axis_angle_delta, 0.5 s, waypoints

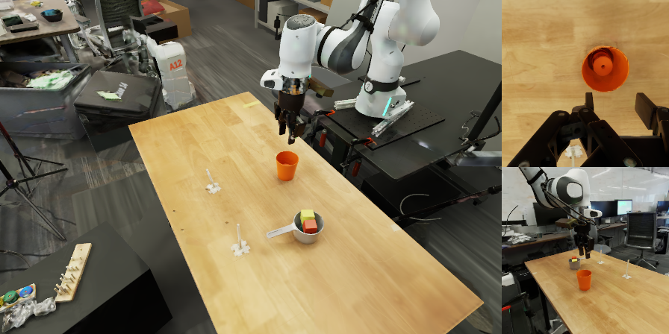R 497 114 178, 2 -1 -100, 0 100 -1, 52. Camera 935 747 755, -32 -66 -68, -89 45 -1

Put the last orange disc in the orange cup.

position: -1.0 0.0 3.7; rotation: 0.21 0.93 0.29 1.6; gripper: 8.9
